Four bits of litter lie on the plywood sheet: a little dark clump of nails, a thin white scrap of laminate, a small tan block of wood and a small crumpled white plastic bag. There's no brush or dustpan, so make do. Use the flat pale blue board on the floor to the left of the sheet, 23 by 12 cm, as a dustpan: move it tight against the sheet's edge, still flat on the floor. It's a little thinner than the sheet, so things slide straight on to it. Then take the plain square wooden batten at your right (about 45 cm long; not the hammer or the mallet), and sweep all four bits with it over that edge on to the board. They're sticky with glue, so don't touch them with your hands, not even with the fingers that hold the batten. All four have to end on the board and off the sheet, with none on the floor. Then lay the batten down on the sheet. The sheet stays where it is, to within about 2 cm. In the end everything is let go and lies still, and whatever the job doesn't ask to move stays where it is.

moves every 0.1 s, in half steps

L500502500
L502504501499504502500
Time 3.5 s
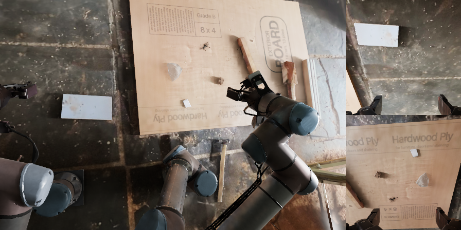C572 R613668313499587549400502496088 L429669301498588548400501493088

L505510503499510504500
L510518506498516507500
L515528509497524511500
L519538510495532514500
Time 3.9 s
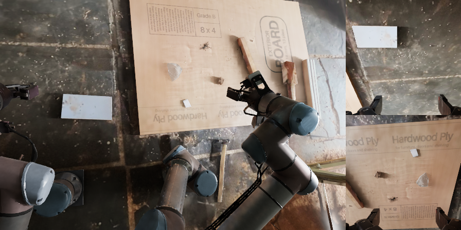C572 R613668313499587549400502496088 L430671302498588547400498499088

L524546513494540518500
L528554512493546520500
L532560513491554523500
L536568514490560525500
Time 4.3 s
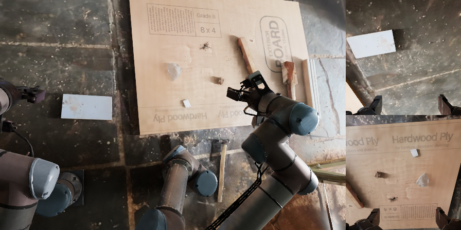C572 R613668313499587549400502496088 L433677303499589545402490518088

L538574513490566527500
L542580510490570527500
L544586510489576530500
L545592507489580530500
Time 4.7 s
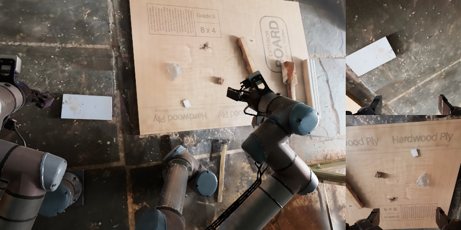C572 R613668313499587549400502496088 L438686304501591541413481545088

L547596505489586531500
L548600501489590531500
L547604497489592531500
L548606494490596533500
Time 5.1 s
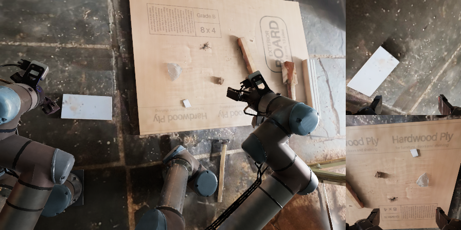C572 R613668313499587549400502496088 L443698305503593536438474574088

L547608490489598531500
L546610487489600531500
L545610483489602531500
L544610479489604531500
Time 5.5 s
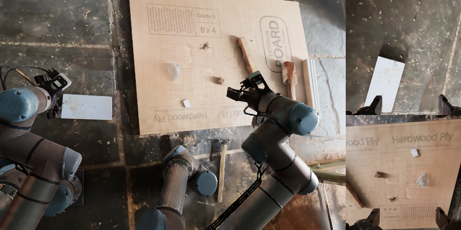C572 R613668313499587549400502496088 L449711303504595530477472593088

L541610475489604530500
L540610472488604528500
L537608468488604528500
L533606465490604525500
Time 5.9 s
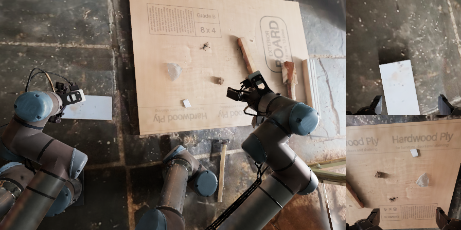C572 R613668313499587549400502496088 L454724300504597524522476594088

L530602462489602523500
L527600460491600521500
L524596457491598521500
L521592458490596519500
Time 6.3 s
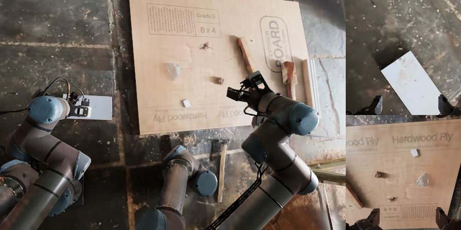C572 R613668313499587549400502496088 L457736296503598518561483577088

L518588456490592519500
L514582457490588517500
L512576458491584515500
L510572458491580513500
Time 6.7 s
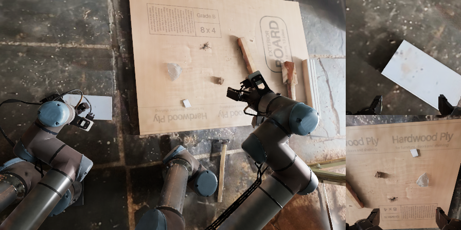C572 R613668313499587549400502496088 L459746291502599513586491550088

L509566461493574512500
L507560463492568510500
L504554466494562508500
L503546468494554508500
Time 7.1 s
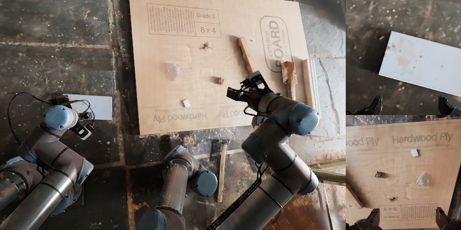C572 R613668313499587549400502496088 L460753286501600510597497523088

L502540473493548506500
L501534477495540505500
L502526481497532505500
L501518485497522503500
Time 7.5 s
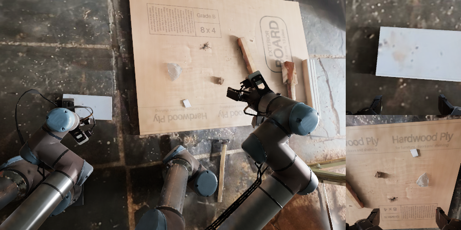C572 R613668313499587549400502496088 L460757284500600508600499506088

L500512492499514502500
L501508494498508500500
L501504498
hold
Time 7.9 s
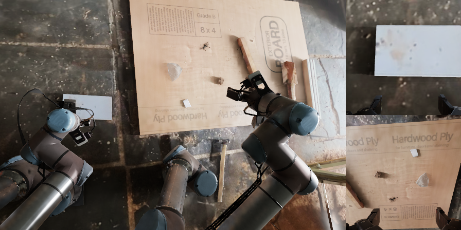C572 R613668313499587549400502496088 L460758283500600507600500501088

hold
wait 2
L500512502
L501524504
L501534504
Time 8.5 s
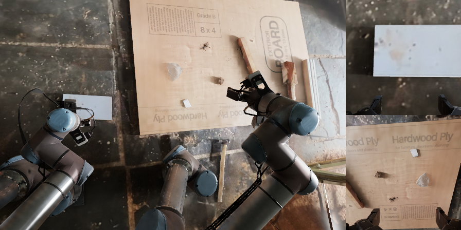C572 R613668313499587549400502496088 L460760283500600507600500501088

L499542504
L499546504
L499546504
L499546504
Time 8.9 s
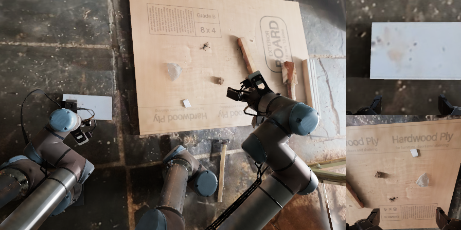C572 R613668313499587549400502496088 L460765284500600507600500501088

L501548504
L501546504
L501548504
L499548504
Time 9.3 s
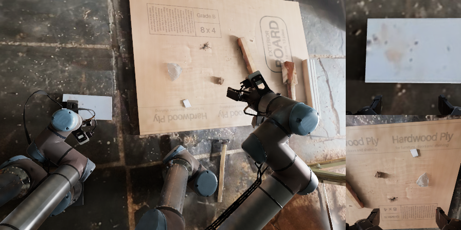C572 R613668313499587549400502496088 L460770284500600507600500501088

L499548502
L499544511
L498540517
L498532519
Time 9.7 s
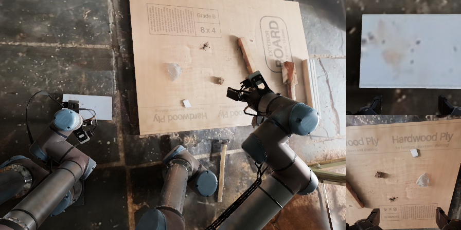C572 R613668313499587549400502496088 L460776286500600507600500501088

L498522527
L500514535
L499506539
L501504545
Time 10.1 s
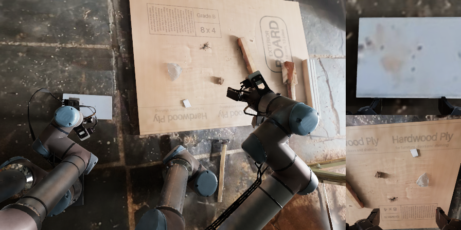C572 R613668313499587549400502496088 L460778289500600507600500501088

L499502548
L499500548
L499500548
L499500548
